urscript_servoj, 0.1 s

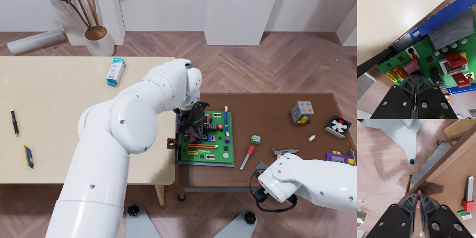R joints -10 -33 -28 -119 -30 34 68, 333 -237 22, 21 -24 -95, 75 66 0, 6. L joints -1 -92 59 -40 113 15 64, 481 11 50, -22 -26 -94, 86 -51 -6, 0. Camera 85 64 814, 51 3 -86, 5 -100 0
servoj([-0.1831, -0.5836, -0.4909, -2.0855, -0.5236, 0.5938, 1.1940]) # right
rq_move(235) # right
servoj([-0.0215, -1.6014, 1.0326, -0.6955, 1.9719, 0.2601, 1.1155]) # left
rq_move(255) # left

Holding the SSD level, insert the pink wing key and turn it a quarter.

servoj([-0.1644, -0.5699, -0.4822, -2.1054, -0.5176, 0.5860, 1.2185]) # right
rq_move(255) # right
servoj([-0.0212, -1.6014, 1.0328, -0.6955, 1.9720, 0.2601, 1.1146]) # left
